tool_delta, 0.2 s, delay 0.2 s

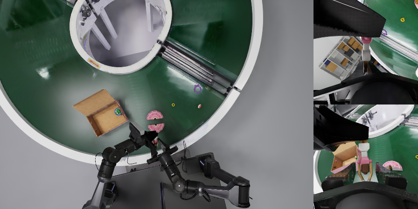R -3 953 -148, -50 41 76, 85 42 32, 42. L -5 902 -99, 77 47 43, -64 58 51, 6. Camera 1189, 1 100 4, 100 -1 0

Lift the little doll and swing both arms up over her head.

R506499494501501500501 L503514502502506465494
